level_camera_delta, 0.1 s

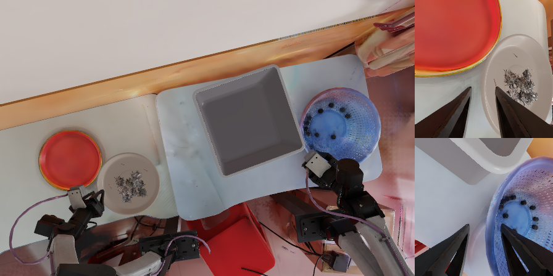R 426 967 -88, -21 85 48, 58 -29 76, 50. L -340 1071 -223, 21 81 55, 90 -38 22, 38. Camera 1109, 6 100 -2, 100 -6 0

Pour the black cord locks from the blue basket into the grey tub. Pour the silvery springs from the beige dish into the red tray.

R501504511503503500499 L502509506500499501499
